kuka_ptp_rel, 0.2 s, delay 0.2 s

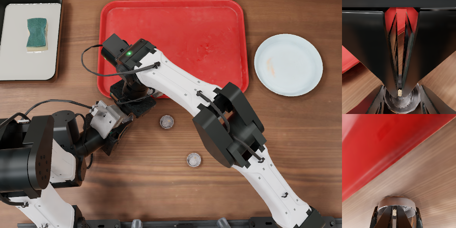R joints 46 145 121 -66 -23 92, 297 142 19, -27 28 -92, -73 -68 0, 5. L joints 3 108 10 57 42 29, 286 151 14, 61 -64 -47, -72 -69 1, 35. Camera 17 29 913, 30 0 -95, -2 -100 0

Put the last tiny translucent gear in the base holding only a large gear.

R: PTP_REL {A1 0.02, A2 -0.20, A3 -0.21, A4 0.04, A5 0.15, A6 0.04}
R: GRIP(19.9)
L: GRIP(29.5)
